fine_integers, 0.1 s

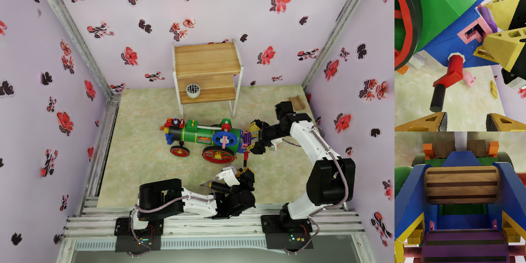R 319 -170 163, 13 71 -69, -98 18 1, 86. L 189 -136 134, 90 -39 -20, -10 -64 76, 30. Camera -129 44 961, 53 1 -85, -1 -100 -2
31899,-16996,16314,-15550,18793,6709,8555,18926,-13629,13447,19195,4754,12878,3042

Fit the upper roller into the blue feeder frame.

32035,-16276,16228,-15574,18806,6739,4452,18914,-13633,13440,19199,4743,12869,3030
